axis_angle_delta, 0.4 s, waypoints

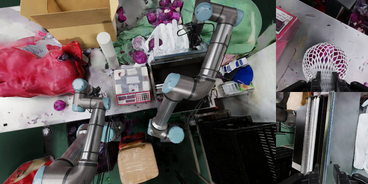R 597 -344 375, -47 -12 -88, 84 24 -48, 31. L 295 371 157, 0 1 -100, -57 82 1, 26. Camera 91 30 1216, 21 0 -98, 1 -100 0

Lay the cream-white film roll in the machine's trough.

right position: 0.0 13.0 5.5; rotation: 0.17 -0.36 0.92 31.5; gripper: 3.2
left position: 0.0 0.0 0.0; gripper: 0.0
